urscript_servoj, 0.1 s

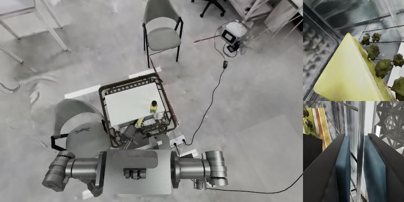R joints 87 -87 4 66 -86 -54 23, 224 -41 123, 82 44 -37, -36 -12 -93, 9. L joints -57 -104 135 -82 133 23 -67, 307 27 181, 86 -43 -26, -50 -63 -60, 82. Camera 59 -47 1412, 34 -1 -94, 0 -100 2
servoj([1.5108, -1.5112, 0.0684, 1.1577, -1.5000, -0.9374, 0.3959]) # right
rq_move(226) # right
servoj([-1.0011, -1.8182, 2.3636, -1.4338, 2.3170, 0.3984, -1.1741]) # left
rq_move(0) # left

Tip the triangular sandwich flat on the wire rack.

rq_move(255) # right
servoj([-0.9752, -1.8069, 2.4052, -1.4883, 2.2052, 0.4077, -1.0541]) # left
